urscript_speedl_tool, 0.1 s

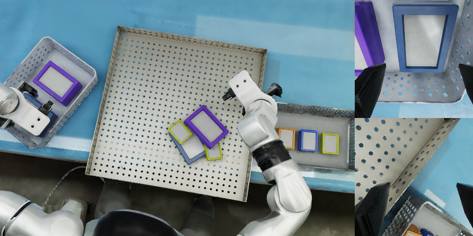R 206 887 227, 23 84 49, 73 -48 49, 72. L -371 885 192, -11 99 9, -60 0 -80, 78. Camera 966, 0 98 19, 100 0 0

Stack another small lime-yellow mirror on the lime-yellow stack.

speedl(in_tool([0.047, -0.066, -0.015, 0.18, -0.07, -0.67]), a=5) # right
rq_move(39) # right
speedl(in_tool([0.000, 0.000, 0.000, 0.00, 0.00, 0.00]), a=5) # left
rq_move(21) # left
